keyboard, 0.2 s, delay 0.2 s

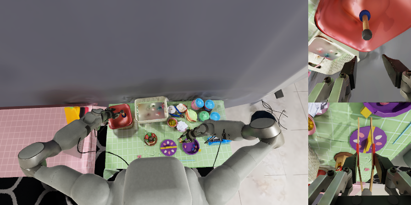R 176 1354 229, -50 86 -13, 26 1 -97, 30. L -282 1282 428, 30 83 47, -84 0 53, 41. Camera 1486, -1 93 36, 100 1 0

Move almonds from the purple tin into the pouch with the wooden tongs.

R> d14 f3 s2 q2 x2
